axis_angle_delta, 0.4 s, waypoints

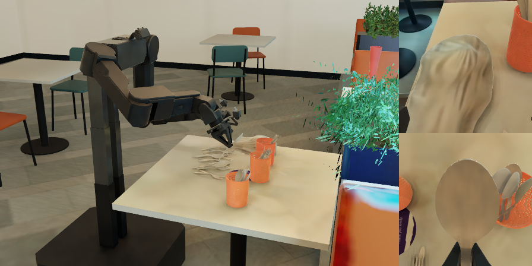R 551 -184 203, 56 -3 -83, -3 -100 2, 8. L 440 251 117, 92 5 -38, 4 -100 -2, 99. Camera 1003 -1722 833, -33 88 -34, 94 35 0

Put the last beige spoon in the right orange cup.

right position: 4.0 -4.9 1.9; rotation: 0.05 -1.00 -0.06 14.1; gripper: 0.3
